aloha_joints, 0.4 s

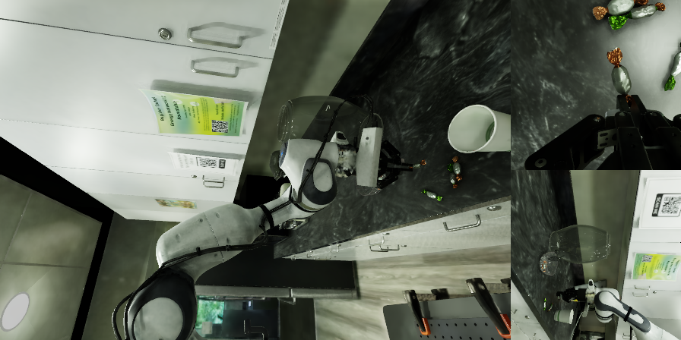R joints -25 17 10 -135 -7 152 -65, 496 -117 61, -1 0 -100, -83 56 1, 10. Camera 131 -597 552, 54 83 -13, 0 -16 -99
[-0.428, 0.303, 0.182, -2.353, -0.118, 2.646, -1.132, 0.11]

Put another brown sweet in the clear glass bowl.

[-0.347, 0.236, 0.192, -2.426, -0.110, 2.765, -0.945, 0.00]
